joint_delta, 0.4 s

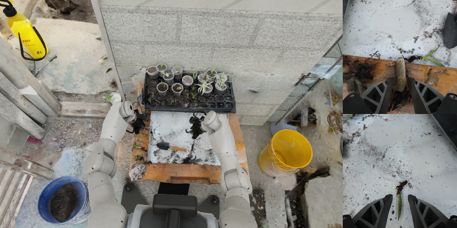R joints -47 -75 59 -56 -25 31 69, 544 -94 48, 18 43 -88, 92 -38 0, 25. L joints 33 -65 -38 -42 12 13 -74, 551 191 53, 6 -36 -93, -99 -15 -1, 21. Camera -12 15 1296, 47 1 -88, 5 -100 2

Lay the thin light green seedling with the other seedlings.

R471479516533502493435498 L500500500500500500500501
